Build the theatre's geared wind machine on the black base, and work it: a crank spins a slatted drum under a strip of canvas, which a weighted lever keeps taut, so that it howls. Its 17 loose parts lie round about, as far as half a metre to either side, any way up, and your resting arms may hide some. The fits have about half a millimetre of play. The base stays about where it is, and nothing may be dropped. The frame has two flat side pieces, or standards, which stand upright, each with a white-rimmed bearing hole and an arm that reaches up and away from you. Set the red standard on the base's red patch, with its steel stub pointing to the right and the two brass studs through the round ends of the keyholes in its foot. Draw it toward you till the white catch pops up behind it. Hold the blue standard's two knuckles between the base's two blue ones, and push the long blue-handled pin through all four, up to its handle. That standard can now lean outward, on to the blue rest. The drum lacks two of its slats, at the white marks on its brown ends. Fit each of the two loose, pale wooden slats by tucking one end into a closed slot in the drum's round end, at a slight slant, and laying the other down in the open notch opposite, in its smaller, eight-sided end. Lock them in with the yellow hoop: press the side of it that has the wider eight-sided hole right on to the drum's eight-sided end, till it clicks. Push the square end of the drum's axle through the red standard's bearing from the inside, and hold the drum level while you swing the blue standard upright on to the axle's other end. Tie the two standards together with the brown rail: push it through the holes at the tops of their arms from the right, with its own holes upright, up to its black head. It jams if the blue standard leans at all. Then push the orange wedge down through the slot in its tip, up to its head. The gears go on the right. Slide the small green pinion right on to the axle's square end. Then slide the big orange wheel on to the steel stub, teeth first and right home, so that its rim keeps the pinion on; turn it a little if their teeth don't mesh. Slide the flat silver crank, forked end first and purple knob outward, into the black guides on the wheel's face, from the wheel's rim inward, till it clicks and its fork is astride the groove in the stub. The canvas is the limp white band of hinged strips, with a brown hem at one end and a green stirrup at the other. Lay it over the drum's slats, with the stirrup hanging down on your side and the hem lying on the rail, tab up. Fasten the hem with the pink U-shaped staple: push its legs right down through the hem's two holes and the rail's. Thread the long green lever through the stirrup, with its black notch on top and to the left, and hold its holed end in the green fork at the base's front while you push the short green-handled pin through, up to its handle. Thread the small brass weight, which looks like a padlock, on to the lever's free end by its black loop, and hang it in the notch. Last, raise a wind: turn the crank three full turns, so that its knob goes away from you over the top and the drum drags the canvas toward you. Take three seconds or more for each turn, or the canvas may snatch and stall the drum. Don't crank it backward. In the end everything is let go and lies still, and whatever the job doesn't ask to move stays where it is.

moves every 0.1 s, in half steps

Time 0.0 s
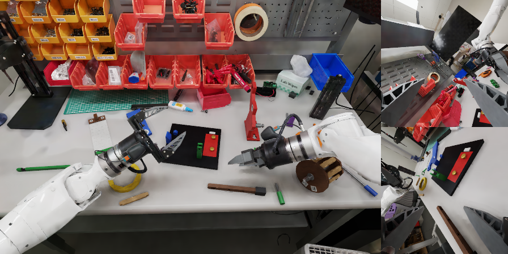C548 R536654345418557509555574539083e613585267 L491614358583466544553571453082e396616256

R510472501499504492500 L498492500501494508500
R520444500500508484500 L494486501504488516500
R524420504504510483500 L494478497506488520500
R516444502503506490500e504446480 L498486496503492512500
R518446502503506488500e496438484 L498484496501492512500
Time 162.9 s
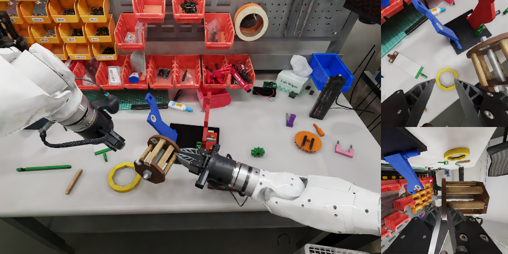C548 R491630343408495539461492408009e609591272 L447630347516594530580505440038e436525253

L446540479504482496500
L448540481506482495500
L446542479506480495500
L448542479504482496500
L448540479503482494500e456516484
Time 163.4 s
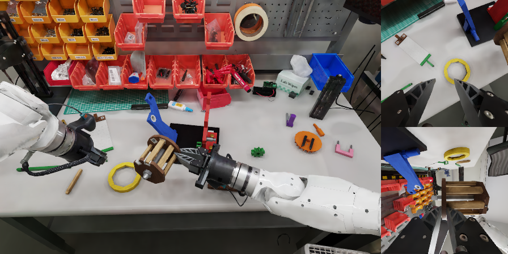C548 R491629343408494539461492408009e609591272 L433640342514592537589505454038e429527249

L446540481505482493500e452520483
L448540481505482493500
L448542479505482493500
L446542481505482493500
L450540481506484495500
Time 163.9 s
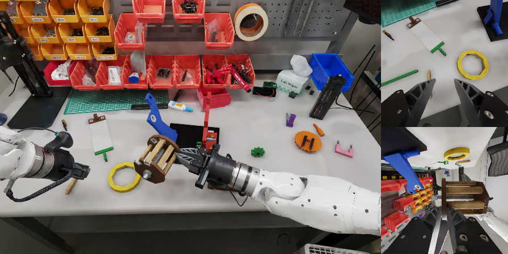C548 R491629343408494539461492408009e609591272 L419650338512589544595503469038e420531246

L469524487504490498500
L477520488502492496500
L475518494504492496500
L473520493502492498500
L478514496502492498500
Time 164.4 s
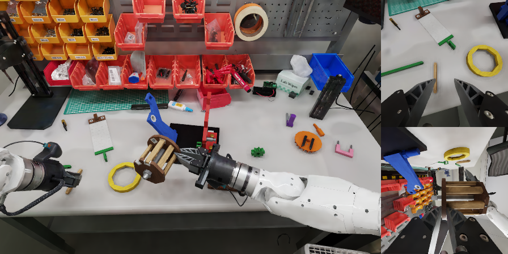C548 R491629343408494539461492408009e609591272 L412655335511588547597501476038e416534244

L482510498504494498500e481512492
L484508498504496498500e483512490
L488508497502496498500
L490508499
L488508501502496500500
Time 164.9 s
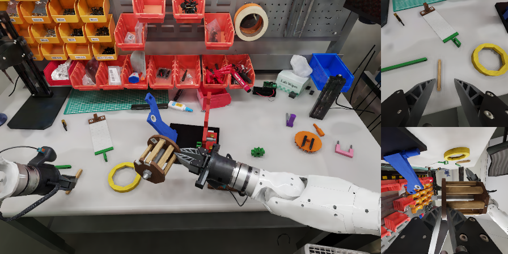C548 R491629343408494539461492408009e609591272 L409657334510587548598500479038e414535243

L488508499502494500500
L494506499
hold
hold
hold
L504522516
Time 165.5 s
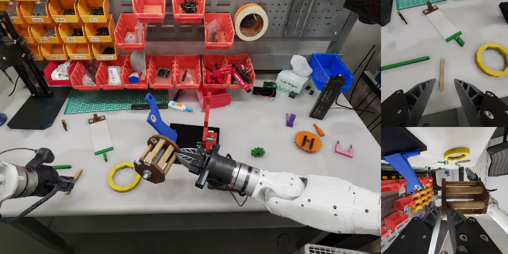C548 R491629343408494539461492408009e609591272 L407659334509587549598501481038e413536244

L503540528
L502532522
L502520518
L504522518
L509516511
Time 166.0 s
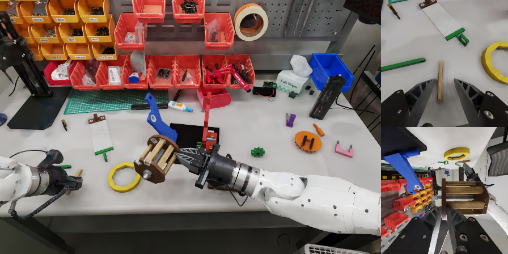C548 R491629343408494539461492408009e609591272 L408666338509587549598500481038e409541250

L512504503
L516498500
L518498498
L512496501e495502492
L508494501e495502490
